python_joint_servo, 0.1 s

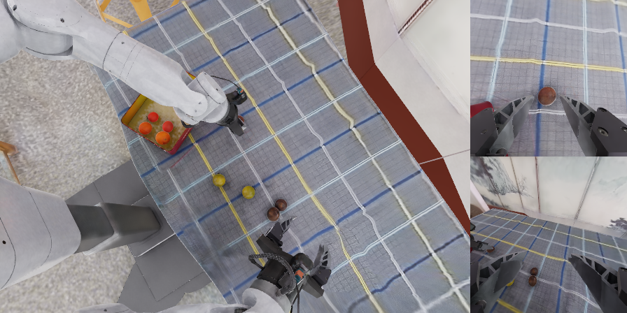R joints -91 -82 117 -119 -25 52 61, 465 -296 246, 80 24 -56, 28 -96 0, 79. L joints 26 -67 6 -71 -127 17 53, 508 58 37, 36 -5 -93, 6 -100 7, 47. Camera 360 -189 878, 10 17 -98, 86 -51 0
right.servo_j([-1.588, -1.439, 2.044, -2.079, -0.438, 0.904, 1.072])
right.gripper.move(0.079)
left.servo_j([0.462, -1.173, 0.108, -1.247, -2.215, 0.299, 0.918])
left.gripper.move(0.047)

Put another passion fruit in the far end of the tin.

left.servo_j([0.481, -1.210, 0.119, -1.169, -2.194, 0.304, 0.871])
left.gripper.move(0.041)
